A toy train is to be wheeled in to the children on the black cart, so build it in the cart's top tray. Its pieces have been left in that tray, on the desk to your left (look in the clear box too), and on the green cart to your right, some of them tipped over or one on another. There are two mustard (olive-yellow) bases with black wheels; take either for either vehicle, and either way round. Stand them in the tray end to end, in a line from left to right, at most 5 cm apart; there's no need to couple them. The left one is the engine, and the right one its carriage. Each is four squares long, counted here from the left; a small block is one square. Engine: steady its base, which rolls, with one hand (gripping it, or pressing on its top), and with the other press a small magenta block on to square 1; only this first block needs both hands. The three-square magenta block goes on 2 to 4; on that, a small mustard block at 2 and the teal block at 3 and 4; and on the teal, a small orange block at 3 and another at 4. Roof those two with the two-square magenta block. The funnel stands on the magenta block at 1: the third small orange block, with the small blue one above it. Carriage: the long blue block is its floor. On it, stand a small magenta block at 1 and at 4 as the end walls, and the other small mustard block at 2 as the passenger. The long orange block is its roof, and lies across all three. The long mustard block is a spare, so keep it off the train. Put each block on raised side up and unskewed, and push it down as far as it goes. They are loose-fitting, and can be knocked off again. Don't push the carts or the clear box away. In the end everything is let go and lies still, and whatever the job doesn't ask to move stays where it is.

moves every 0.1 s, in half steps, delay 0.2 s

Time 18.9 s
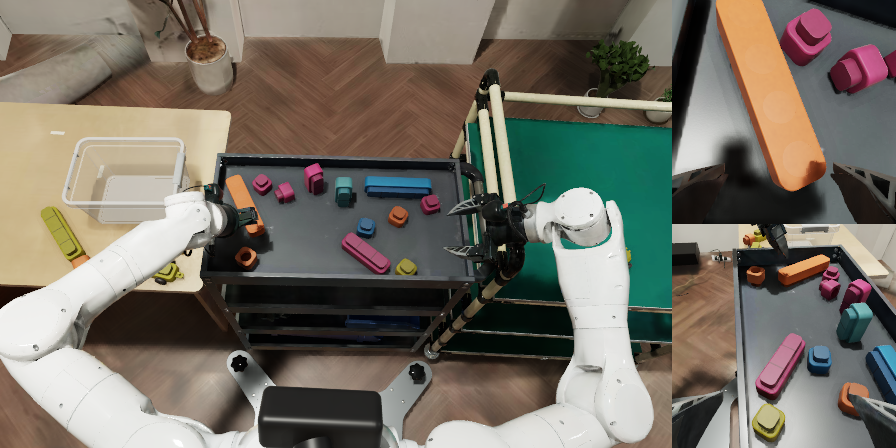C563 R563727360423561518520496598075e610702271 L448763384525586544596471504064e391683293

L484486495517530513500
L482488493517530515500
L482488493517530515500
L484488493517530513500
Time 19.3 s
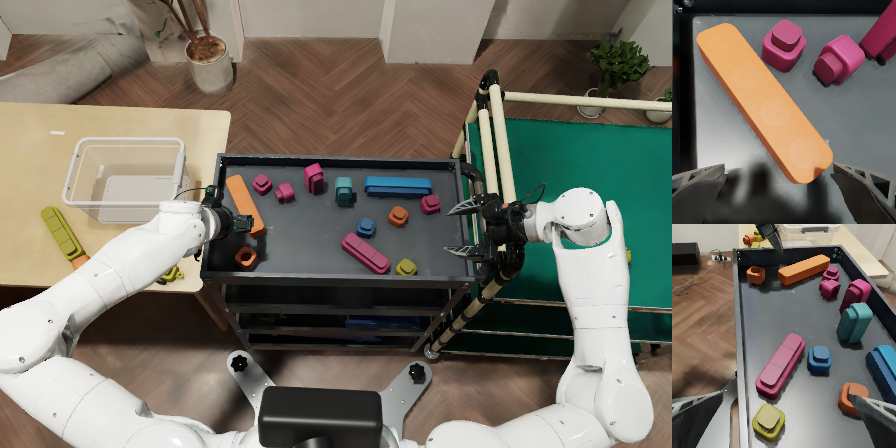C563 R563727360423561518520496598075e610702271 L446761383526583549596483478064e388683289

L482488495517530513500
L480490493517530513500
L480490493517530513500e484510469
L480490493517530513500e484510469
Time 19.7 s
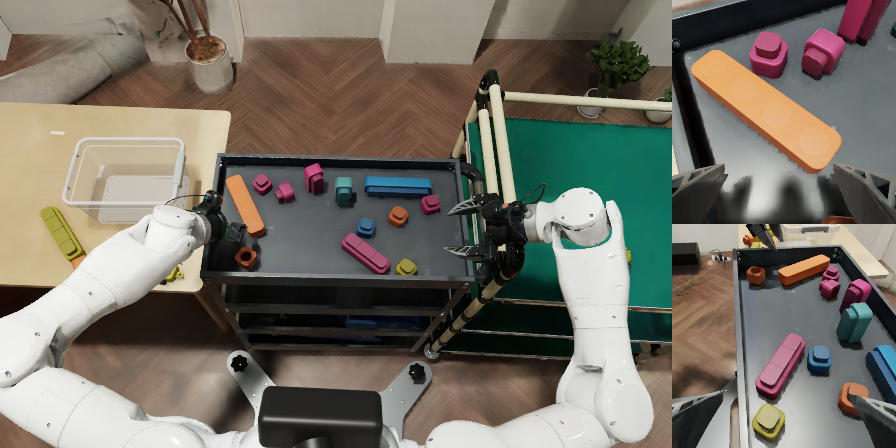C563 R563727360423561518520496598075e610702271 L443759382530580553589497454064e385683284

L477498489515530513500
L477496491515530513500
L480490495517530513500
L478490495519530513500
